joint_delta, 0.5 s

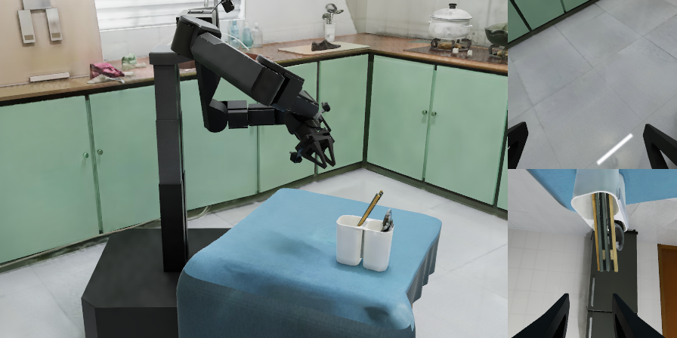R joints -71 56 102 -105 -14 67 80, 504 -392 275, 49 -60 -63, 74 67 -6, 35. L joints 6 -8 0 86 0 0 -36, 604 268 160, 82 9 -56, 0 -99 -15, 99. Torso joints 114. Base. Camera 263 -2027 856, 1 94 -34, 100 -2 0

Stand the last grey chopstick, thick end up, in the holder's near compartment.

done
